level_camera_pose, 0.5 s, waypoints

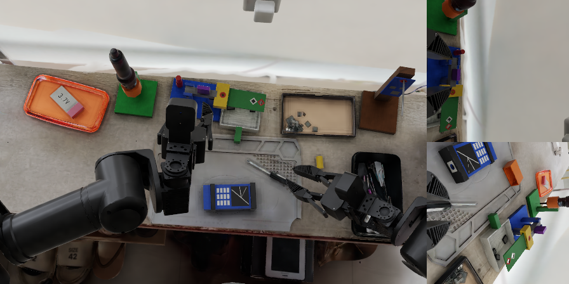R 190 1091 205, -71 52 47, 55 1 83, 26. L -42 927 318, 10 61 79, 99 0 -12, 37. Camera 1155, 0 97 26, 100 0 0
R547773301429552547555501583026 L490732330510561579599500488037

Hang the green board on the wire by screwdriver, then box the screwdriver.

R546773301425552542549500587029 L493726328505561579600499495040
